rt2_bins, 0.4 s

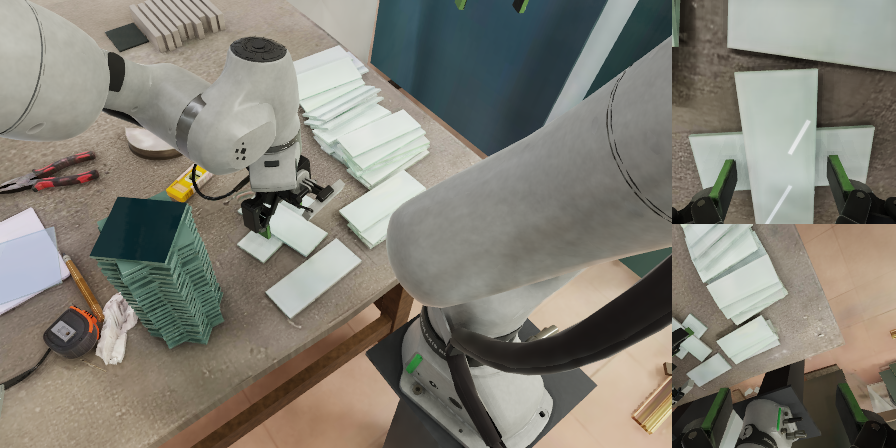R 299 -587 322, 2 15 -99, -44 -89 -15, 91. L 356 -231 18, -1 1 -100, -30 96 1, 81. Camera -122 -1 710, 48 -35 -80, -59 -81 1

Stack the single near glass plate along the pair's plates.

0 128 128 128 128 128 128 0 125 129 147 128 127 137 28
